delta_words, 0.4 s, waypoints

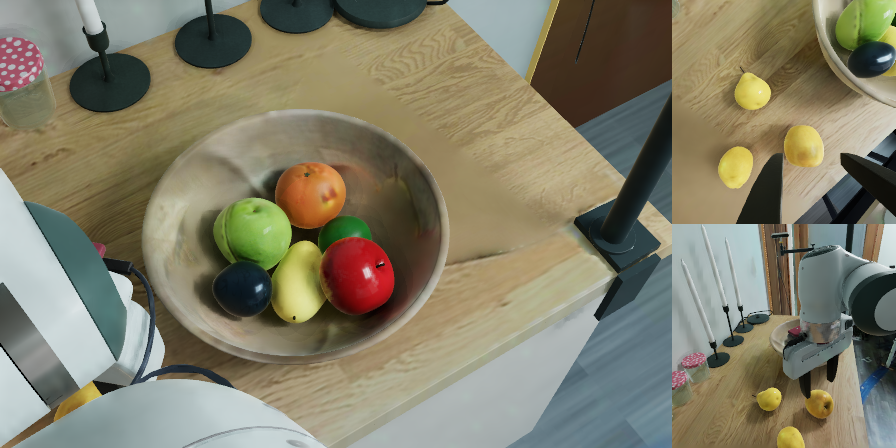R -238 671 270, 1 100 -1, 98 -1 -18, 79. Camera 785, 0 83 56, 100 0 0

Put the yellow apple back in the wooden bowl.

R left 1 down 75 away 3 ccw 9 open 1
